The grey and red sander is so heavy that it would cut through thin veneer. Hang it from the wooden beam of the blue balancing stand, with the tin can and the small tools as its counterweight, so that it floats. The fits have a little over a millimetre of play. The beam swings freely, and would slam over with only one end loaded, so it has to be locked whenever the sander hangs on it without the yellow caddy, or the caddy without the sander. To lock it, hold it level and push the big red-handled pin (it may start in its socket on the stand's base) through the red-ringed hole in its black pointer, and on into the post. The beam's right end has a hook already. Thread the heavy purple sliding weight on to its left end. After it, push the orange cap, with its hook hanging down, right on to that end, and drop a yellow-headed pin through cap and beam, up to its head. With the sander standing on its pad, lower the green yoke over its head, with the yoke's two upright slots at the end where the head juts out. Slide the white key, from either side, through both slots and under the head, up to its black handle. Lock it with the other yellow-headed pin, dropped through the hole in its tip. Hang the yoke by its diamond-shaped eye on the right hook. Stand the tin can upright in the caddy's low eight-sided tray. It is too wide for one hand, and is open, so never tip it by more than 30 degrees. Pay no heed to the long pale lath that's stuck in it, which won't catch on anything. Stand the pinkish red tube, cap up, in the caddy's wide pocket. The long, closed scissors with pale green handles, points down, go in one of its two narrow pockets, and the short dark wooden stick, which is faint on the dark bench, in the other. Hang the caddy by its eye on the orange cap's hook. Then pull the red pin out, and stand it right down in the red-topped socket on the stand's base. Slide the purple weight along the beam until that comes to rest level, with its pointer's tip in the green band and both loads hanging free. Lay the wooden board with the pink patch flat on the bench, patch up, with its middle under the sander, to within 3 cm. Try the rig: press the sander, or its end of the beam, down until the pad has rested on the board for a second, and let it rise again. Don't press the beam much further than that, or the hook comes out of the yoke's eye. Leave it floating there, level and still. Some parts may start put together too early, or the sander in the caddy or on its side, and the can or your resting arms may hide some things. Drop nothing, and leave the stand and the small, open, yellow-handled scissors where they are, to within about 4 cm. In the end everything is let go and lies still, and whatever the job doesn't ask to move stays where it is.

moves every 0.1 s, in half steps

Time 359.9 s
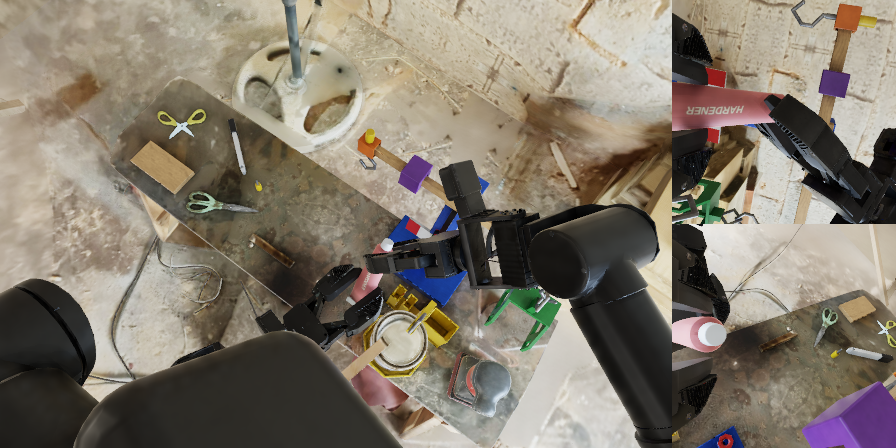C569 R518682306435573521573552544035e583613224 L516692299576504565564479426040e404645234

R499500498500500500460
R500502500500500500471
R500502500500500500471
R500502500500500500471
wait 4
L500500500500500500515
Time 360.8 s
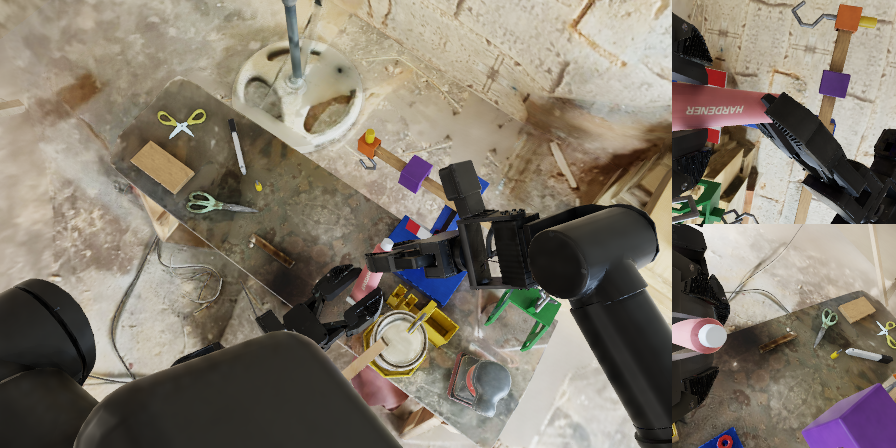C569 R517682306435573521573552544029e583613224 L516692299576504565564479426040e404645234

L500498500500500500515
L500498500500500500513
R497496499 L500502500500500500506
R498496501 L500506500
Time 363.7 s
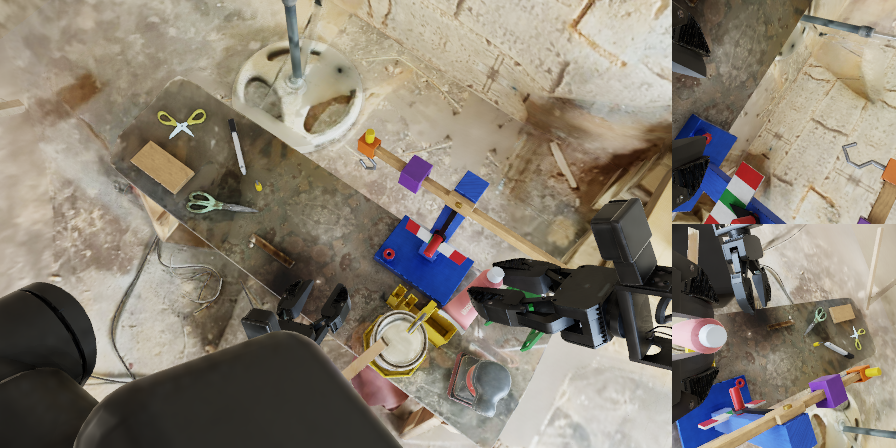C569 R552652287441572537572525565029e603595187 L495706302535542584590461482053e402642227

R550550461515494491490 L491520513483482501500
R521530475509496496490 L498512505489490501500
R503544488505498497490 L493514508489488501500
R496562502509496496490 L487520510486482502500e510510517
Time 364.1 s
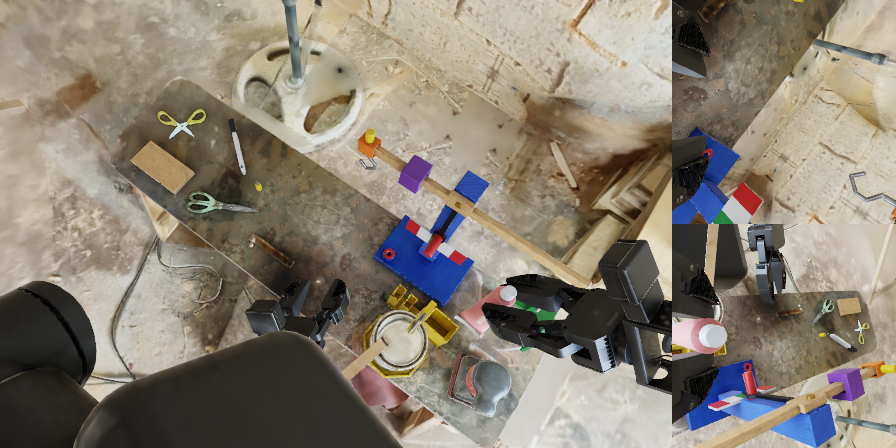C569 R557660284444571542571516569029e602596178 L493710304525550583592461495053e404643228

R497580495507496497490 L487520515483480501500e513514523
R497552495 L498510510489490501500
R495552498504498498490 L494512507489490501500
R493562508509498496490 L488520508485484500500
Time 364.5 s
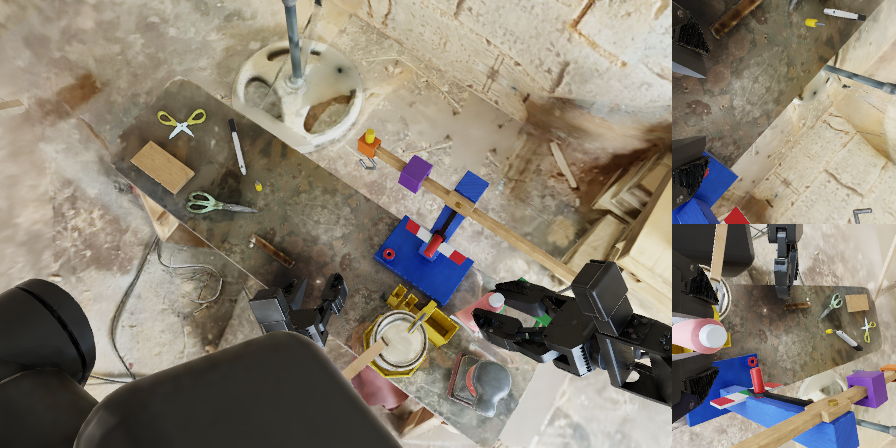C569 R557671285445571544570510571029e601600176 L491713306517557580592462508053e406645231

R486580502507498497490e485546500 L488520512483480501500e516514521
R488554499e487536500 L493512510489486501500e507512530
R490550502504498498490 L497512512489488501500
R493560510508498494490 L486524509482484504500
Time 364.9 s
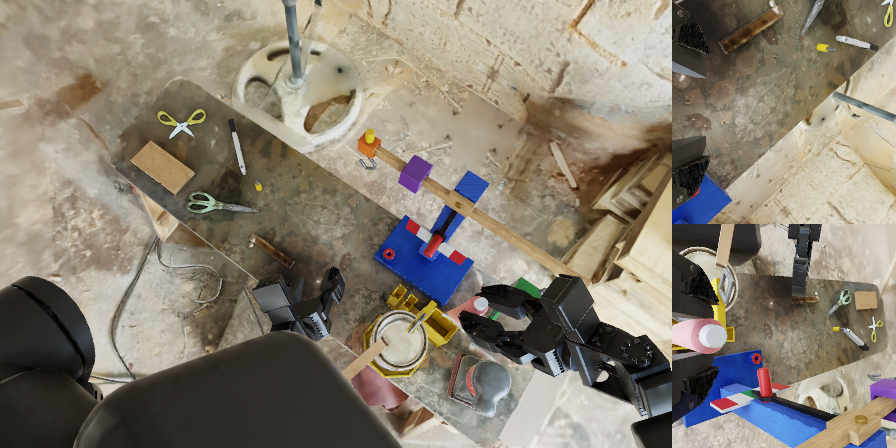C569 R555683286446570547569504572029e599607177 L489716308507565575591465523053e410647235

R488570503505498497490 L486522513481482502500
R488558499504498498490 L486522518481476502500
R496546500 L482528519477472502500e533518533
R496526500 L481532520474470501500e533518542
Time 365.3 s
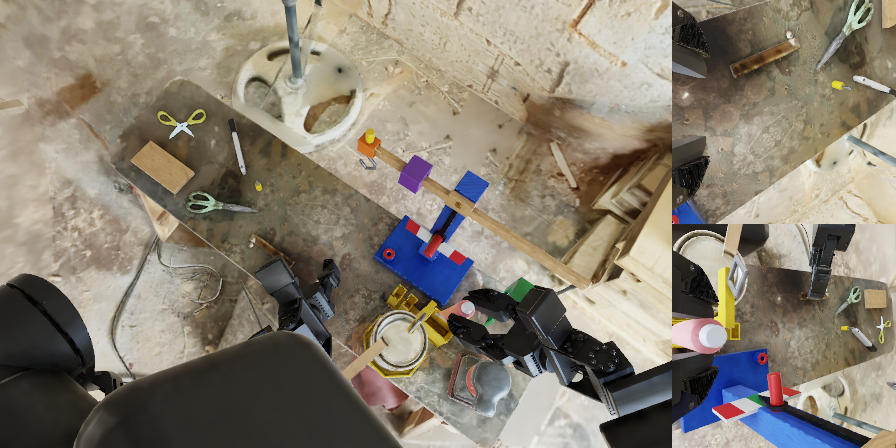C569 R553693286447570548568501573029e597611178 L485722311493577564585471544053e415650238

R499510498 L482530524475472503500
L482530522473470504500
L482530522475470503500
L482528522477472502500
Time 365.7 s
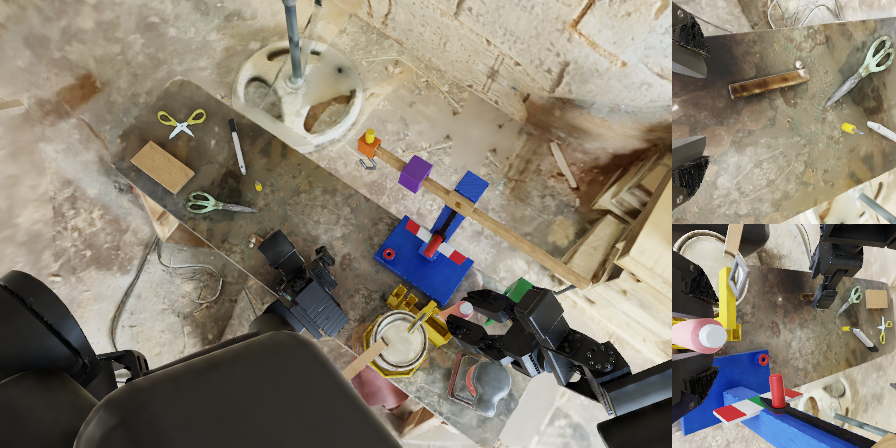C569 R553694286447570548568502573029e597612179 L481728315480586546574483565053e423653244

L484526518478474504500e534508544
L490518516484480503500e521506545
L492514515489486501500
L492516506487488501500
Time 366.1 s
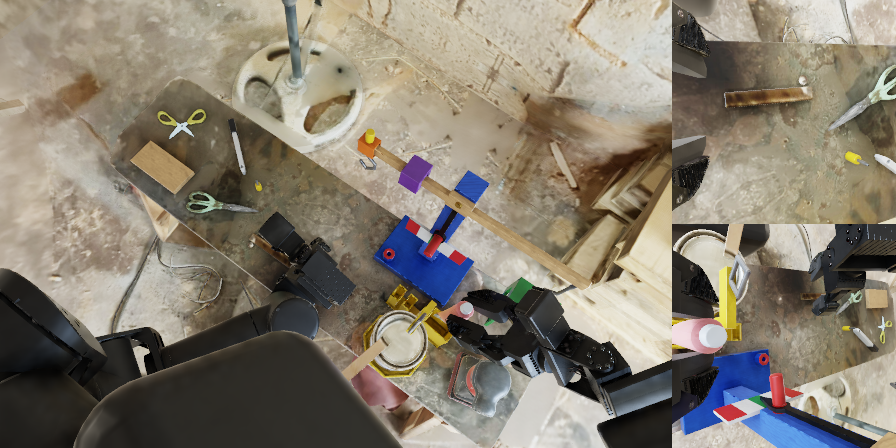C569 R553694286447570548568501573029e597612179 L478731317473591533565492576053e428654250

L490514507487488501500
L496510506492492502500
L495510504494492501500e502500528
L497508499494494501500e496498529
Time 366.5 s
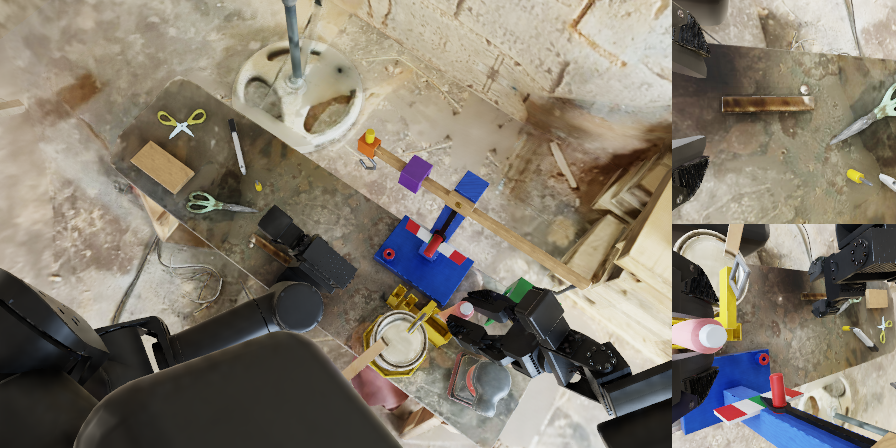C569 R553694286447570548568501573029e597612179 L477733318471592526560496580053e430654254

L495506504495496503500
L496508502494496501500
L494508501494494501500
L496506500496496500500
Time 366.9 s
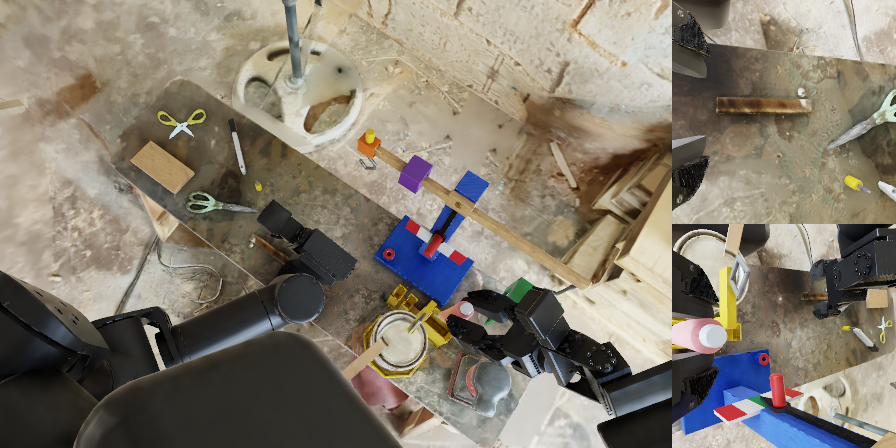C569 R553694286447570548568501573029e597612179 L476734320469593522557499582053e431654257

L499504498e499498512
L499504498e497498512
hold
L498502496
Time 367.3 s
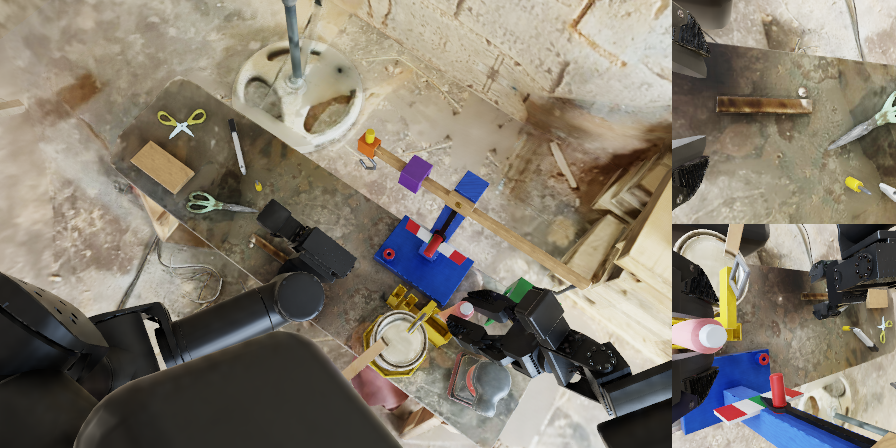C569 R553694286447570548568501573029e597612179 L476734320470593521556499583053e431653259

L498502496
L498502496
L498502496
L498502496
hold
R498512501503498501490
R496522502504498500490
R495526498
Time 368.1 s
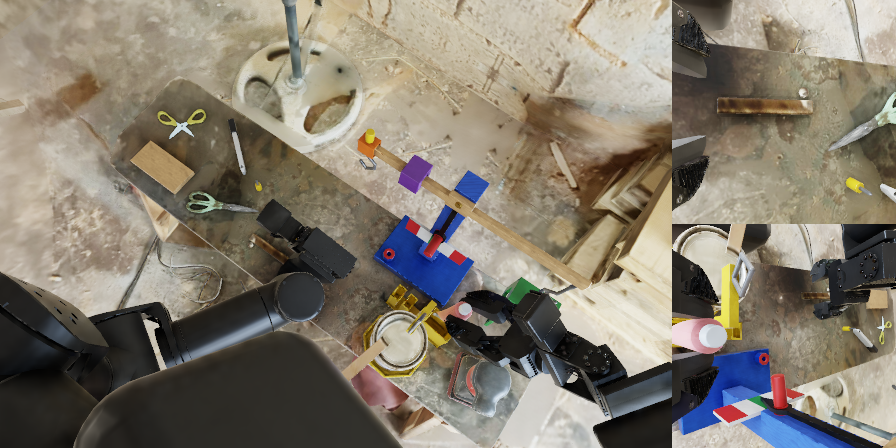C569 R553696287446569549567500574029e596613179 L476734319470593521556500583053e431653259

R497522499
R498520501
R500522500
R498534501
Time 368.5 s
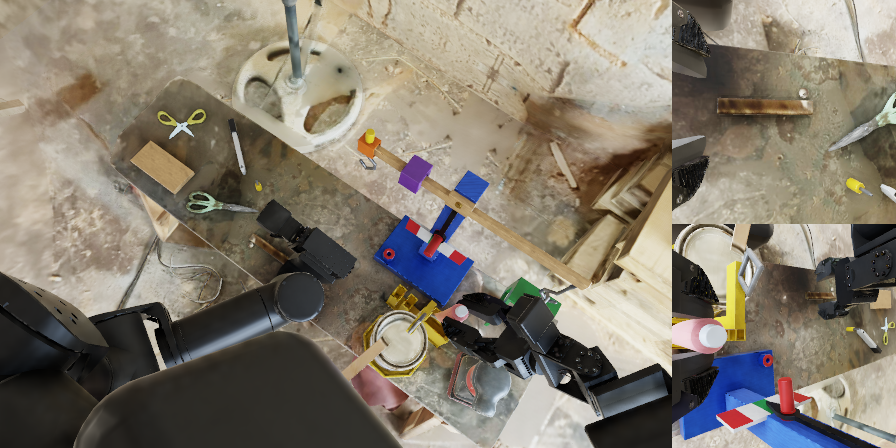C569 R553701287446569549567500574029e595615180 L476734319470593521556500583053e430653258

R500546500
R499534498
R502528499
R499526503
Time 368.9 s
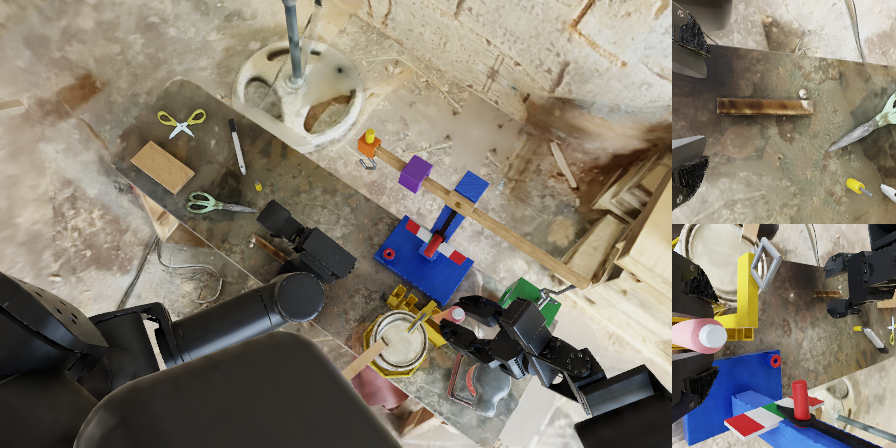C569 R553707287446569549567500574029e593618181 L476734319470593521556500583053e430653258

R497528499
R499524498
R501512502
R501510502
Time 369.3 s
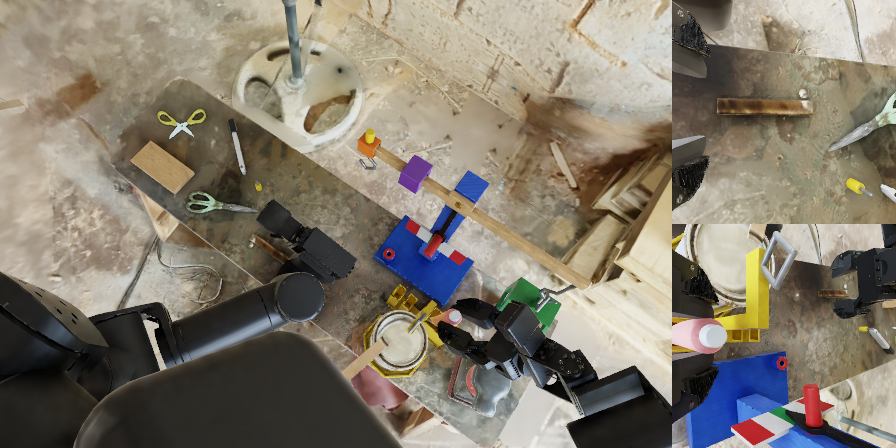C569 R553711286446569549567500574029e592620182 L476734319470593521556500583053e430653258

R499512503
R498516501
R497516499
R500514500
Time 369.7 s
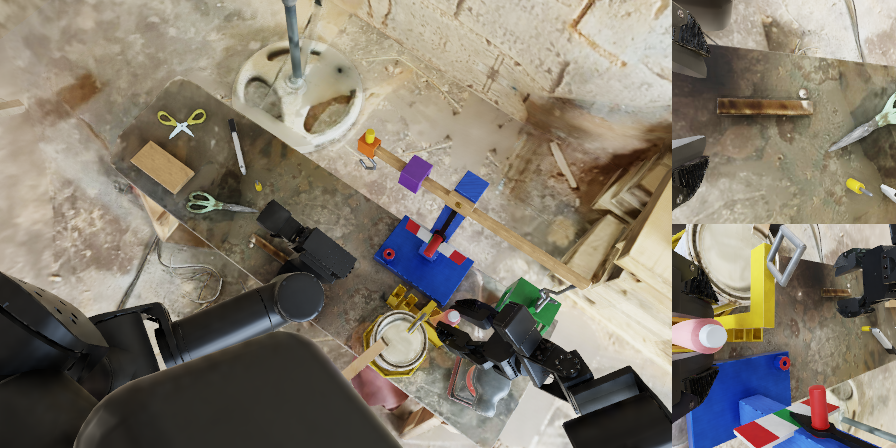C569 R553714287446569549567500574029e591622183 L476734319470593521556500583053e430653258

R500510500
Re494508496
hold
hold
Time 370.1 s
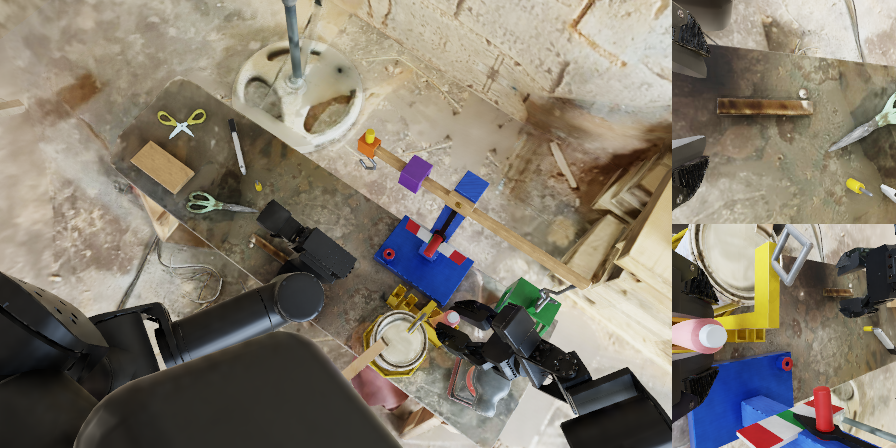C569 R553715286446569549567500574029e590623183 L476734319470593521556500583053e431653258

hold
hold
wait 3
R500500500500500500525 L495514503503500505489
R500500500500500500525 L486528504504502509489
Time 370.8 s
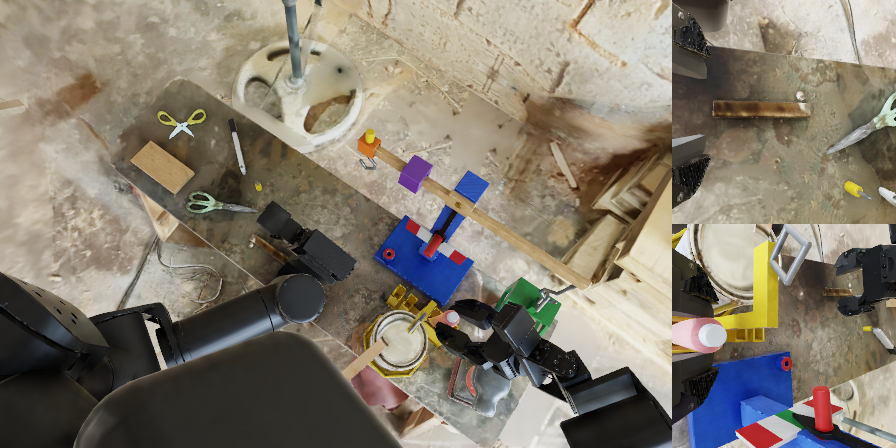C569 R553715287446569549567500574037e590623183 L475737319467592522557501582049e431654258

R506490495500500500522 L486540509507502510491
R510484489500500500510 L488540512510500511500
R513488490 L494528507506500508500
R513486490 L501516506504500505500e514498520
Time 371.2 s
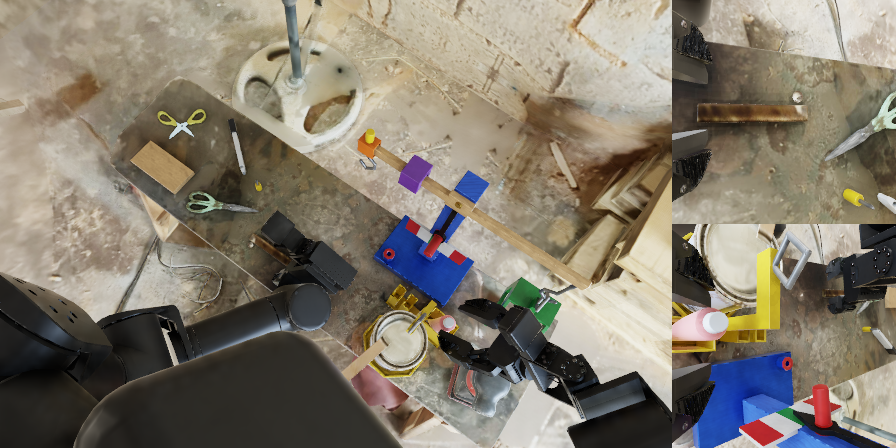C569 R554713285446569549567500574052e592621181 L472744320461588525557502582043e436654259

R515480489 L500512509504500505500e509498524
R517480490 L501510511504502505500
R513484494 L502508510
R510488493 L504506505
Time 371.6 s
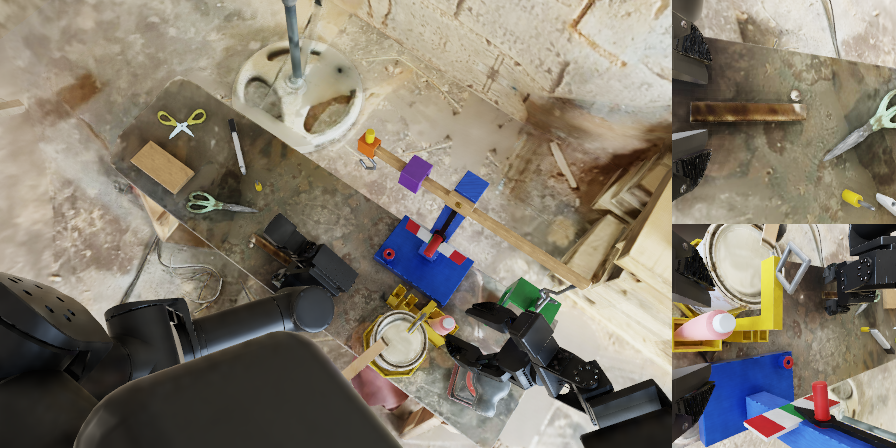C569 R557710283446569549567500574052e593619178 L471746321459587527557502582043e437653262

R507490497 L504502505502500499500
R505492497 L506500504
R505492497 L506498504e500496520
R509492496 L506496504e498496523
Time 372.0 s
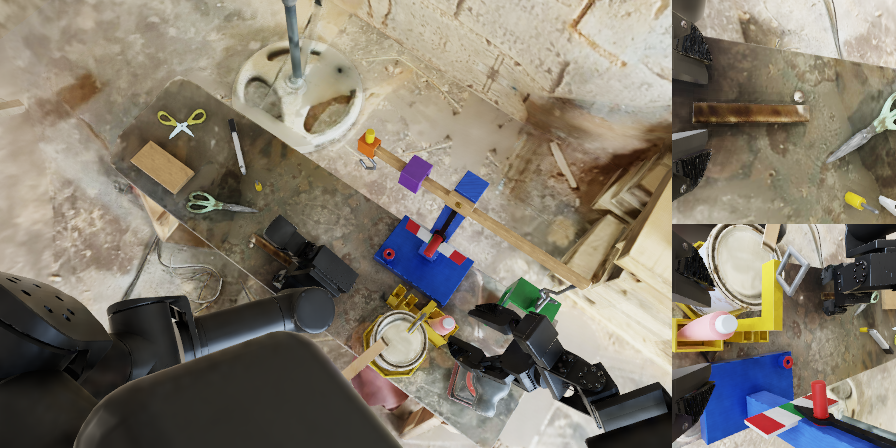C569 R557708282446569549567500574052e593618177 L471747321459587527557501582043e437653263

R509490496 L503496507
R509490496 L504496505
R505494497 L504498505
R503498501 L504498505
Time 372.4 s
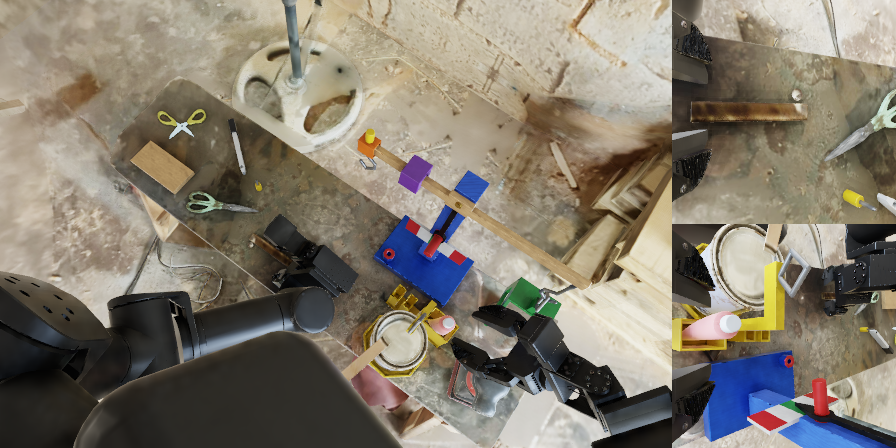C569 R558707281446569549567500574052e594617176 L471747321459587527557501582043e437653264

L504498505
L504498505
L505498502
L504498503
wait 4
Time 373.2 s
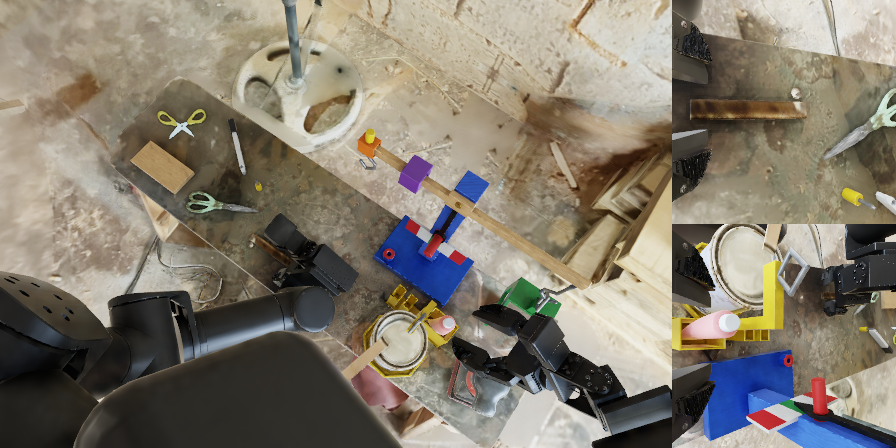C569 R559707281446569549567500574052e594617176 L471746322459587528557501582043e437653264

R502500499500500500483 L503498501500500500460
R500500500500500500483 L502498499500500500460
R500500500500500500487 L502500499500500500466
R500500500500500500494 L502500499500500500482
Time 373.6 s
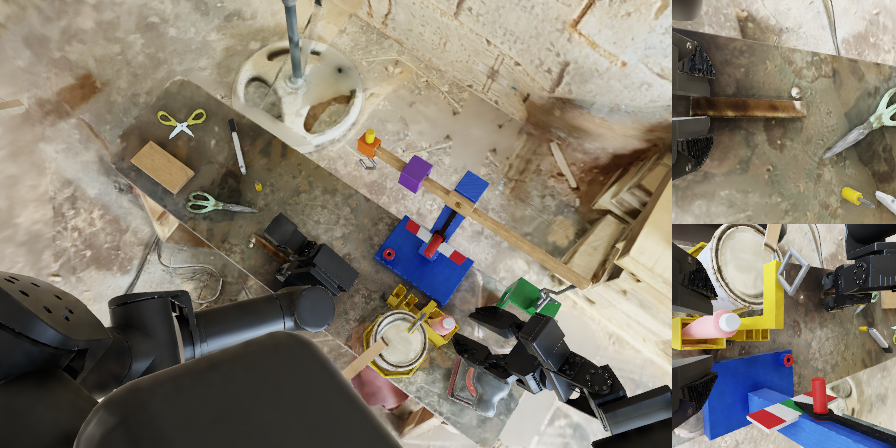C569 R559707281446569549567500574037e594617176 L471746322459587528557501582019e437653264

L502500499500500500482
L502500499500500500482
hold
R504498500500508500500 L499482498
R509496500500514500500 L499462498
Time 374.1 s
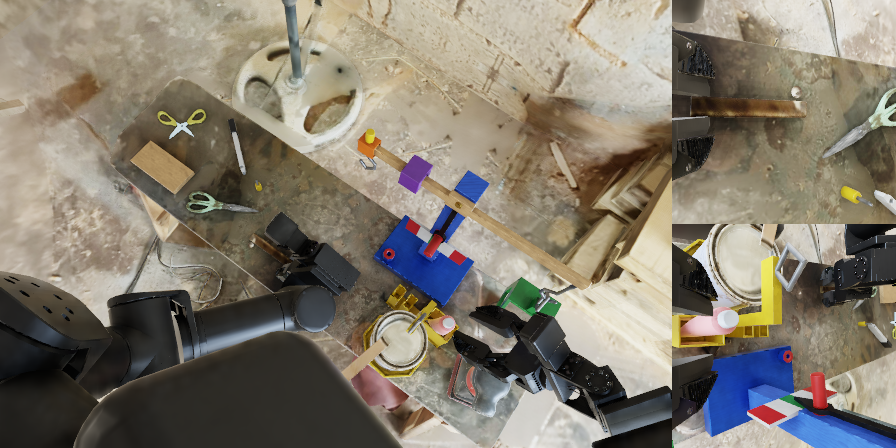C569 R559707282448568551570500571036e594616175 L472744322459587527557501582019e436653265

R514494496498524501500 L494450505503506501490
R519490498498532501500 L486448509503514501490
R521488497500534500500 L473452513504526500490
R519486498500536500500 L462458518507532501490
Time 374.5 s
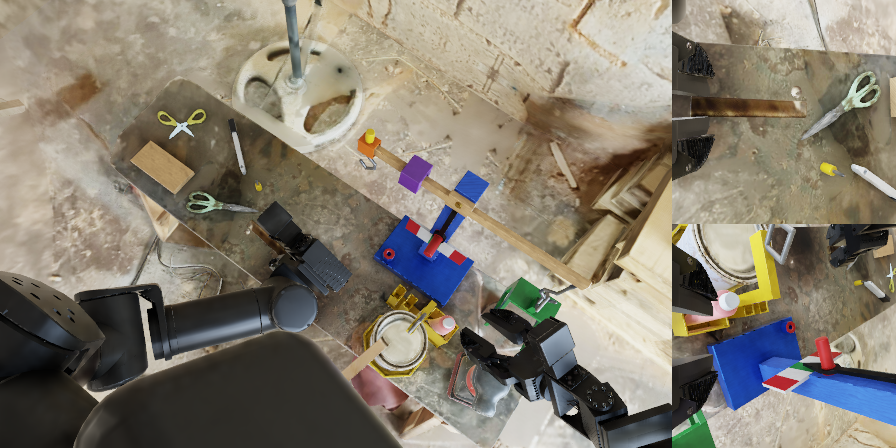C569 R564704282462568562585500552036e594614170 L469733324463586535567499574019e424651266

R519488498498536501500 L456462519507536501490
R519486498498536501500 L459462517505540502490
R521486497499536498500 L457460518505540502490e404462503
R521488497499536498500 L459458517505540502490e408456501
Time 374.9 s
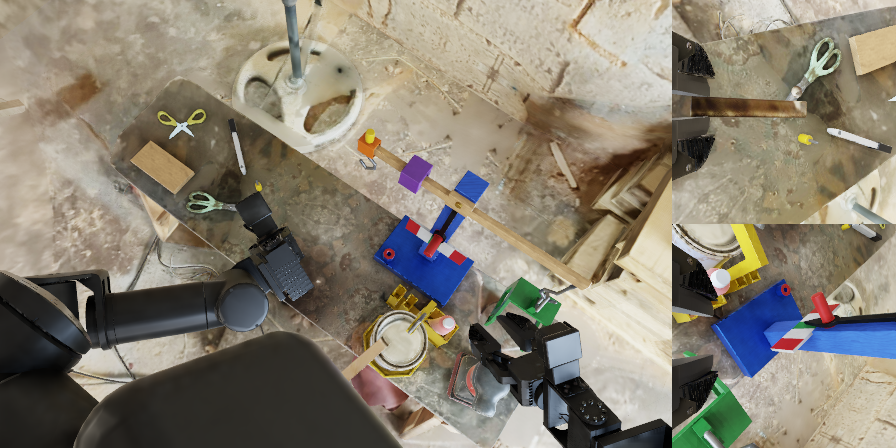C569 R569702282478569569595500530036e594612166 L463726328473584547583496555019e407645269

R519488498498538501500 L455458517507538501490
R521488497498538501500 L455458521508538503490
R521486497500536500500e486514484 L456460519506538504490
R522488499500536500500e485520487 L458458519505538502490
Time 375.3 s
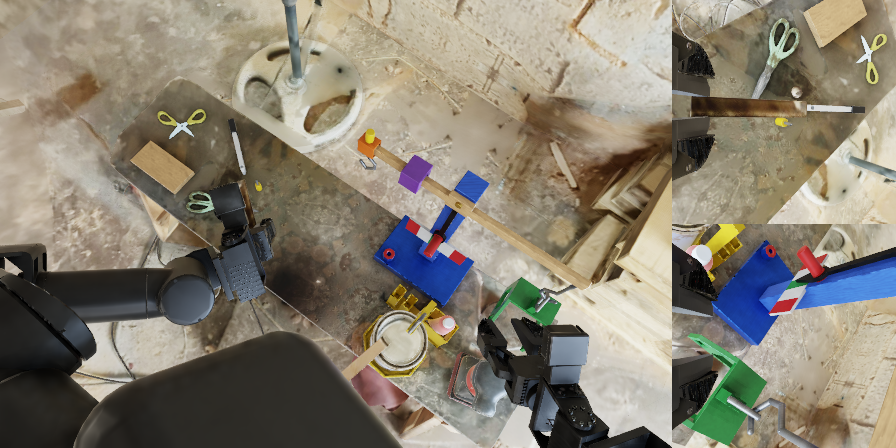C569 R575699282501569572600500499036e592614164 L454717334489581558596494527019e388630274

R520488500501538502500 L457458518505538502490
R520486500500538500500 L457458518508540503490
R518486500498536501500 L457458518508540503490
R519484502501536502500 L457458516506538504490
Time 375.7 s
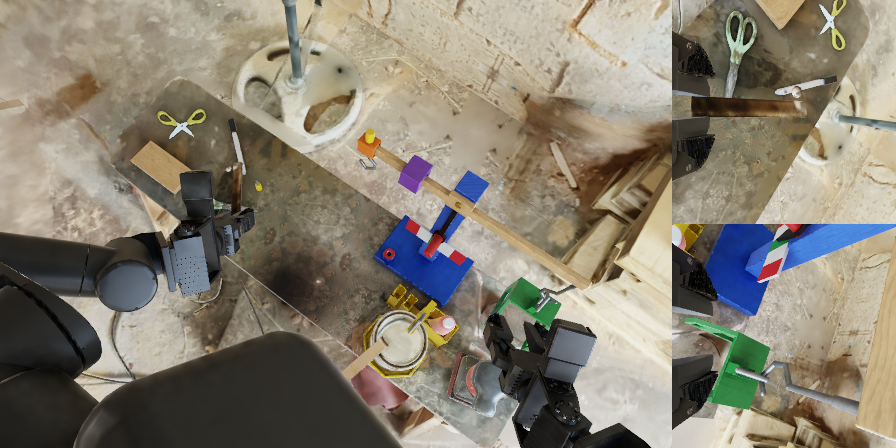C569 R580697282521570568596500471036e590618164 L447708338506577563600494499019e377608285

R521484503500538500500 L457458518506538504490
R520488500500538500500 L459460517506540504490
R517486503501534502500 L457462516504540505490
R518488500501534502500 L455464512504540505490
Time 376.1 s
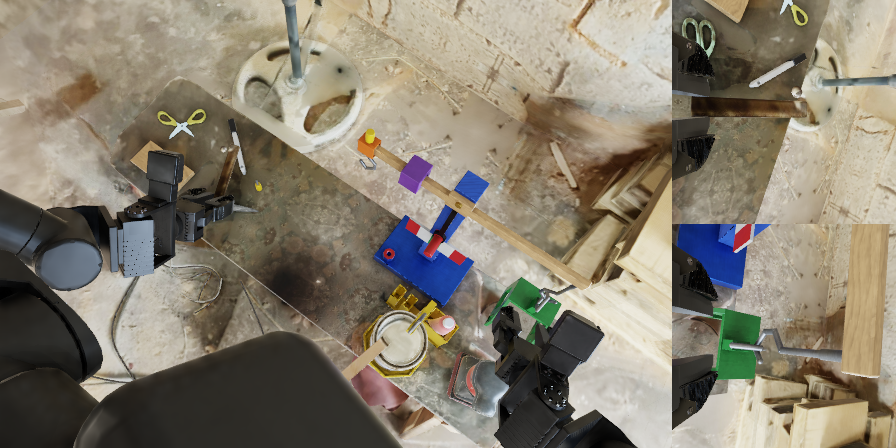C569 R585694282538570560584500446036e587624166 L441699343524574563595494471019e380583300

R514490502500524500500e477530508 L454464510505538506490
R509496500500516500500e480524505 L451464514505538506490e558422548
R507500497500508500500 L462462513502538504490e555428538
L469464510497536504490
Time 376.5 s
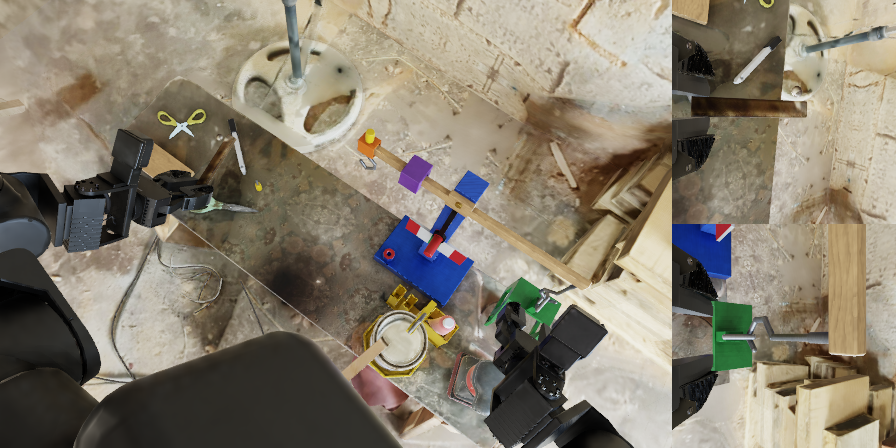C569 R586693282544570556579500438036e584628167 L435691346538572557585496448019e390567309

L507478492481516502490
L543492482470496501490
L574496470467488496490
L578500473469484495490
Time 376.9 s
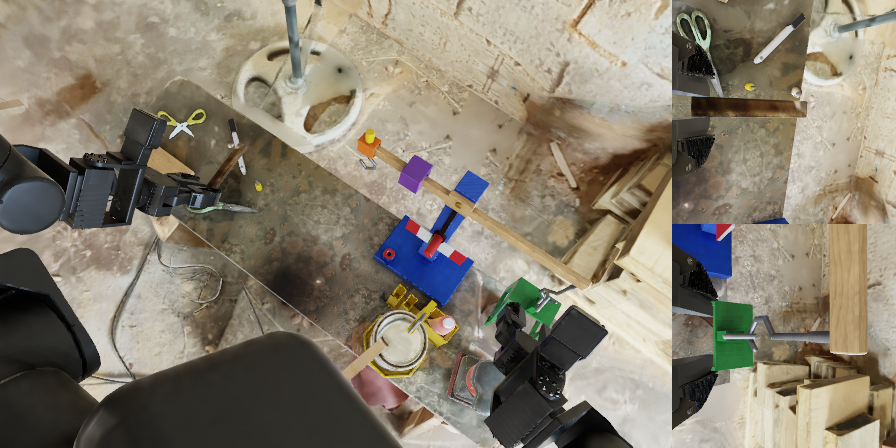C569 R586693282544570556579500438036e584628167 L441690341538583540585485450019e398556312

L551500483480490496490
L554498484480490496490
L558506473471486498490
L553498482481492498490e494500496
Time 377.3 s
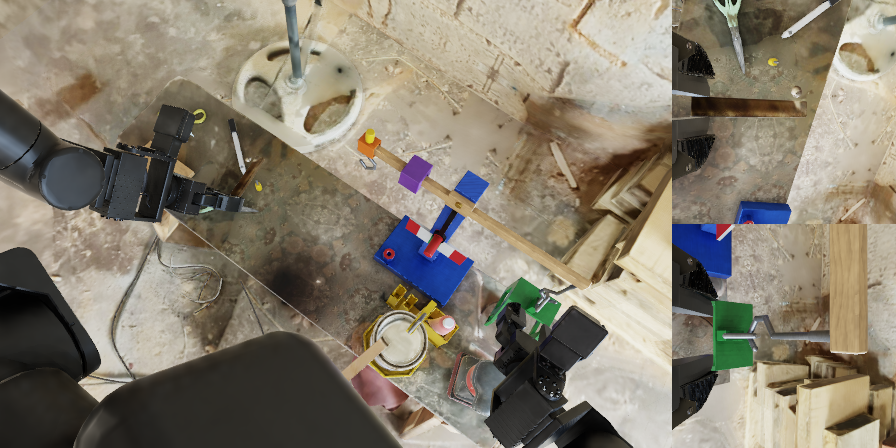C569 R587693281544570556579500438036e584628167 L451691337536588529589476461019e400555312

L552498484483492497490e489508496
L561504474472484497490
L550500488480490496490
L549502486480490496490
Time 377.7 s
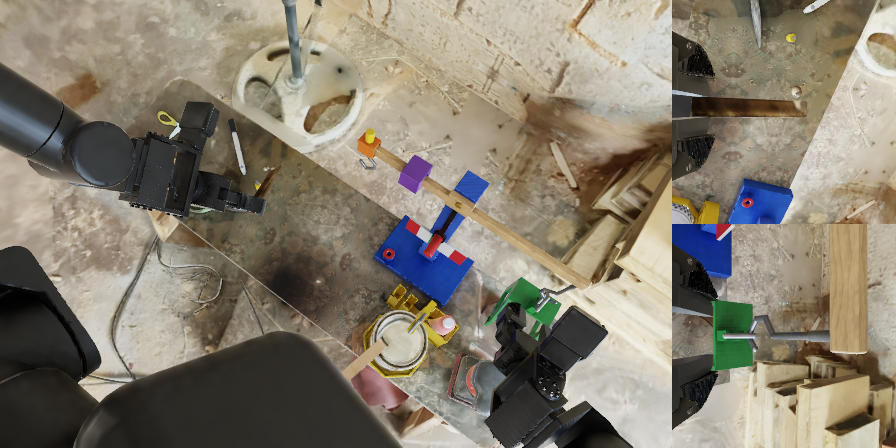C569 R587693281544570556579500438036e584628167 L460692334536591520591470471019e399556312

L555508472472484497490
L546502481481490498490
L546504481479490499490
L555510472471486498490e507540514
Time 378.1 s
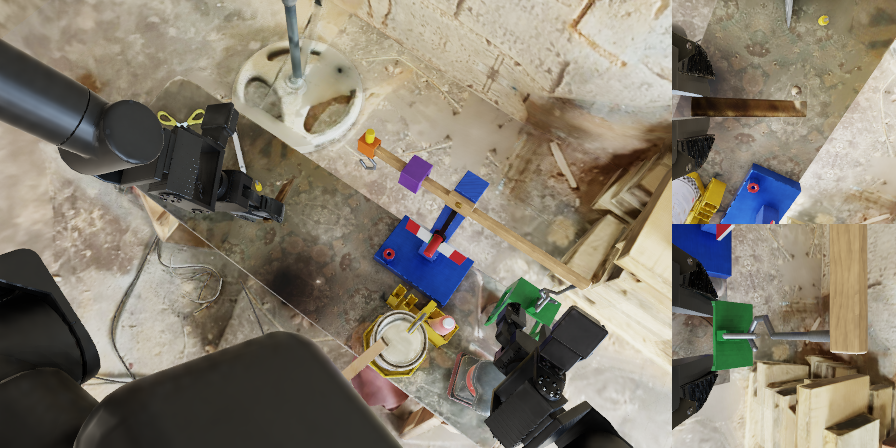C569 R587693281544570556579500438036e584628167 L470693328535593506593465488019e401561315

L546504481480490496490e502534508
L544506481479488499490
L555510472471484500490
L545506479481492498490e512532512
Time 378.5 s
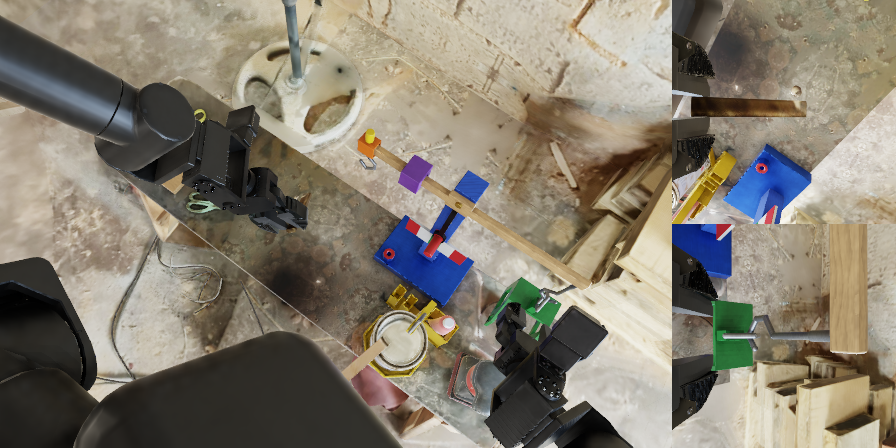C569 R587693281544570556579500438036e584628167 L480694324537593494593463502019e405567318

L542508476479492499490e509538509
L554510470471484498490
L545504479479490499490
L544506477479490499490e496558500
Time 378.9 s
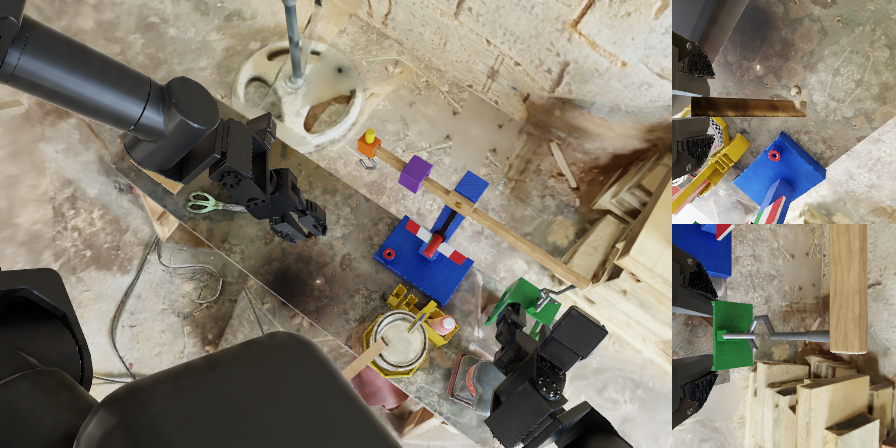C569 R587693281544570556579500438036e584628167 L489695320539591483592464516019e408574320

L554510470471486498490e463616482
L543506480478488495490
L548506475476486496490e476608472
L559508470468482497490
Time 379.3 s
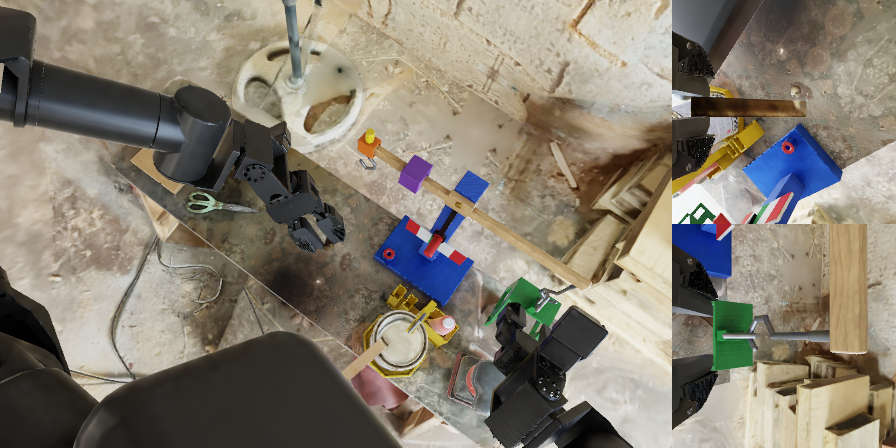C569 R587693281544570556579500438036e584628167 L496696317541588474590466526019e403589317

L547506473474486497490e487614462
L555508472468480497490e498632448
L566510467463476497490e513648434
L551508472470482497490e514616445
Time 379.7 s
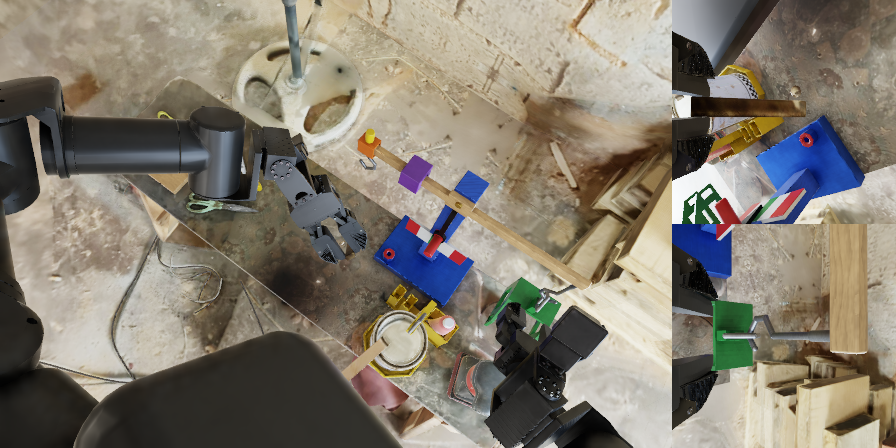C569 R587693281544570556579500438036e584628167 L508697311545581462587471540019e404612310

L553510471467480496490e524606442
L560512472466478498490
L546504476479488497490
L546502476479488497490
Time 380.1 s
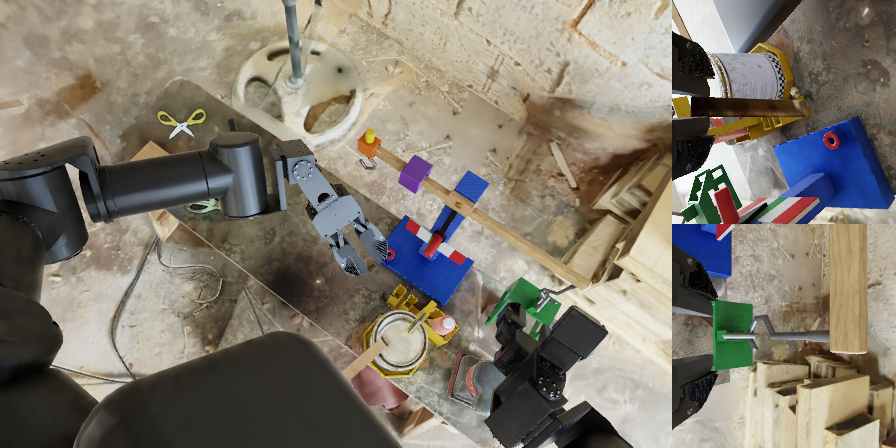C569 R587693281544570556579500438036e584628167 L516699307550573454582478553019e410627302

L556506474471484498490e550568450
L547502473476488496490
L543504480479488497490
L544504481478486499490
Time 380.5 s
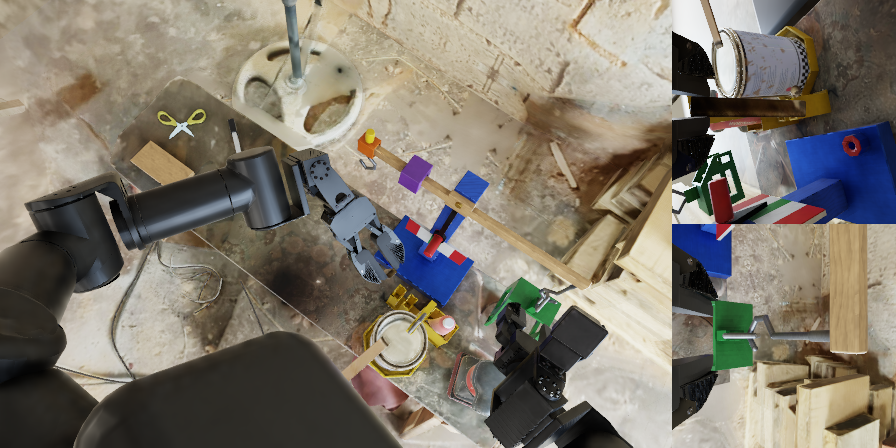C569 R587693281544570556579500438036e584628167 L526700303556564447575488565019e419637294

L546502472477488498490
L537504480481490498490e538534463
L531504486484492499490e537530465
L528502485486492498490
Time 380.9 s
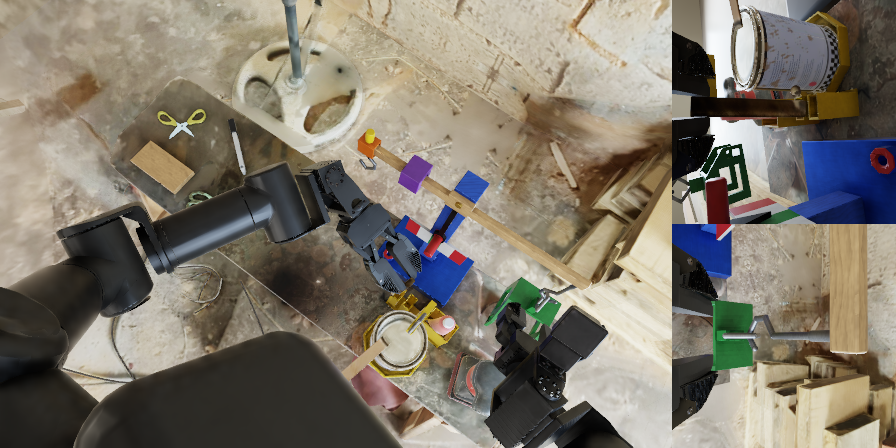C569 R587693281544570556579500438036e584628167 L534700299560556443571495570019e426643288

L522502490488494499490
L517502490491494500490
L514498493493496499490e525520468
L513498494495498498490e527522463
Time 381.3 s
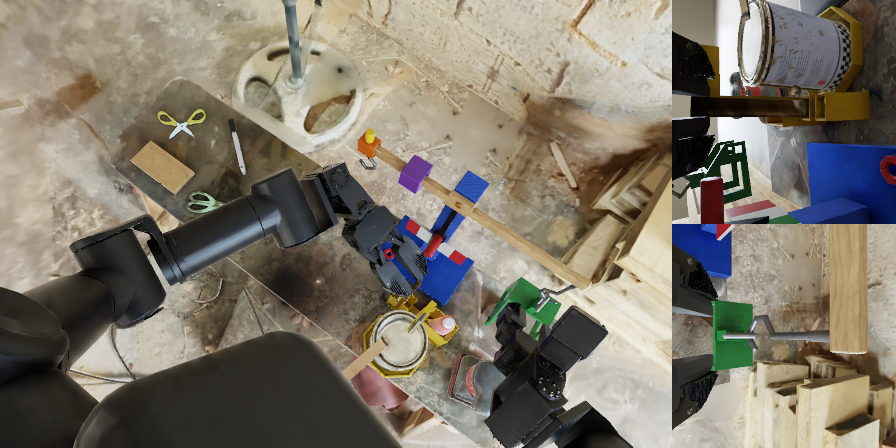C569 R587693281544570556579500438036e584628167 L537701298562553442569499572019e430645285

L512500492495496498490
L509500496495496498490
L510500493493498499490
L512500492493498499490
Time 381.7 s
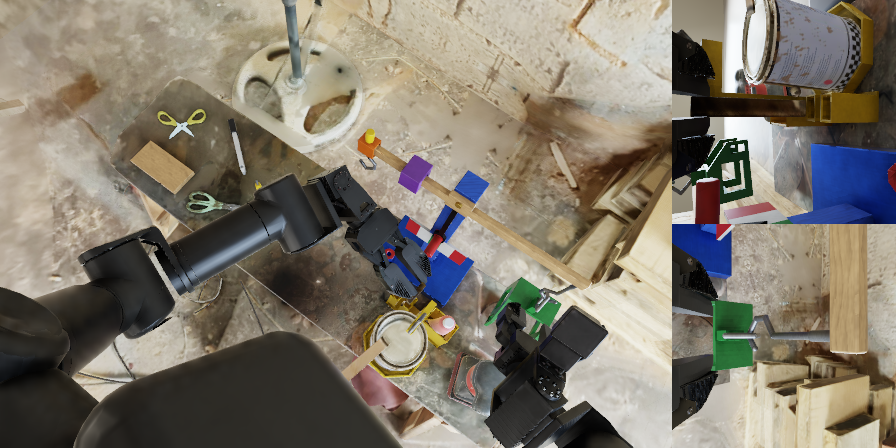C569 R587693281544570556579500438036e584628167 L538701297563551441567502574018e432647282

L509498496e514508482
L505498497e510508484
L503500496
hold
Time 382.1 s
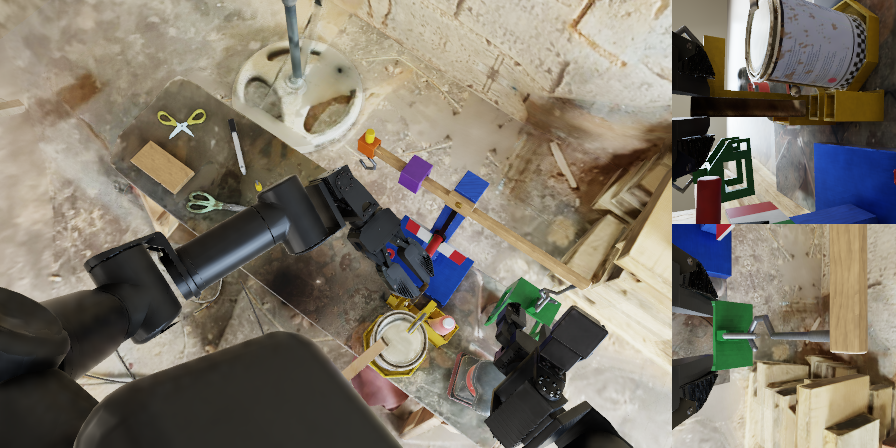C569 R587693281544570556579500438036e584628167 L539701296564550441567502574018e434648281

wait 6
L497508499
L494516496502498499490
L496520497
L497518499
